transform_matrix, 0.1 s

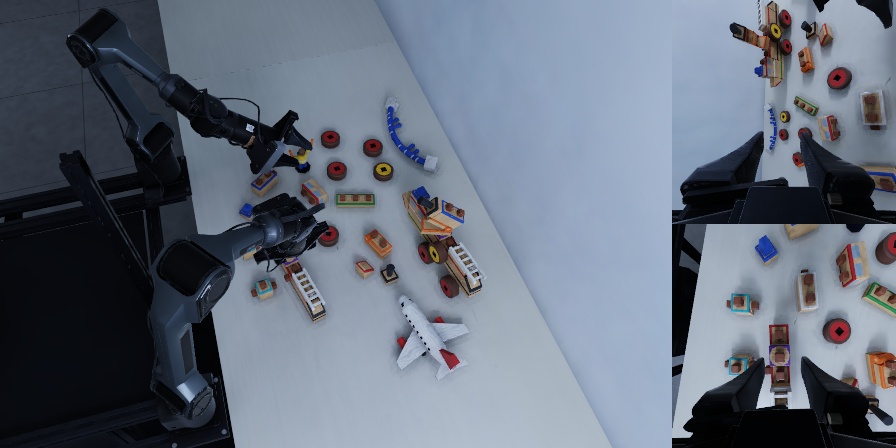R 248 -30 92, -4 29 -96, 97 22 3, 48. L 314 136 206, 79 -11 -61, -62 -8 -78, 48. Camera 180 -662 1129, 15 54 -83, 97 -26 0
right matrix: -0.222 0.974 -0.037 0.248 0.931 0.223 0.290 -0.030 0.291 0.030 -0.956 0.092; gripper: 0.048
left matrix: -0.043 -0.618 0.785 0.314 -0.991 -0.076 -0.113 0.136 0.129 -0.783 -0.609 0.206; gripper: 0.048

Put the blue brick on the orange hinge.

right matrix: -0.121 0.991 0.054 0.271 0.947 0.099 0.304 -0.055 0.296 0.088 -0.951 0.132; gripper: 0.049
left matrix: -0.153 -0.679 0.718 0.271 -0.950 0.300 0.081 0.168 -0.271 -0.670 -0.692 0.154
